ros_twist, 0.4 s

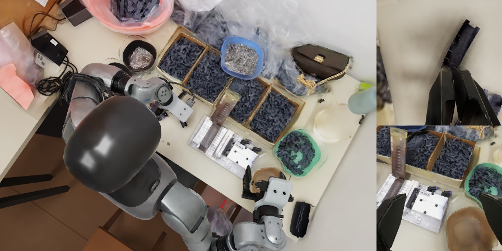R 173 -279 185, 74 32 -59, 37 -93 -5, 82. L 200 27 18, -2 -38 -93, -100 9 -2, 3. Camera 83 -95 848, 12 8 -99, 56 -83 0

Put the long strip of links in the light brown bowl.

right_twist: {linear: {x: 0.000, y: 0.000, z: 0.000}, angular: {x: 0.00, y: 0.00, z: 0.00}}
right_gripper: {position: 0.082}
left_twist: {linear: {x: 0.005, y: 0.100, z: 0.085}, angular: {x: 0.01, y: 0.00, z: 0.02}}
left_gripper: {position: 0.033}
